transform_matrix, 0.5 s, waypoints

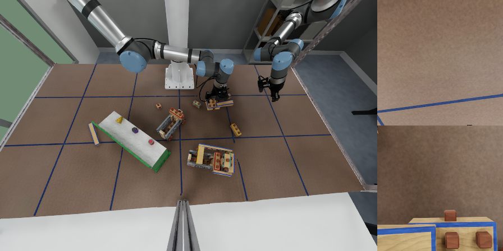R 331 255 94, 0 0 -100, 9 -100 0, 78. L 379 658 181, 9 48 -87, -98 19 0, 42. Camera 857 1 809, -41 7 -91, 6 100 5
right matrix: 0.996 0.088 -0.001 0.331 0.088 -0.996 0.003 0.255 -0.001 -0.003 -1.000 0.094; gripper: 0.078
left matrix: -0.164 -0.982 0.091 0.379 -0.859 0.188 0.476 0.658 -0.485 0.000 -0.875 0.181; gripper: 0.042

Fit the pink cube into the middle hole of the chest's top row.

right matrix: 0.728 0.685 0.007 0.328 0.685 -0.728 0.007 0.135 0.010 0.000 -1.000 0.113; gripper: 0.037
left matrix: -0.163 -0.982 0.090 0.378 -0.859 0.187 0.476 0.658 -0.485 0.000 -0.875 0.180; gripper: 0.043
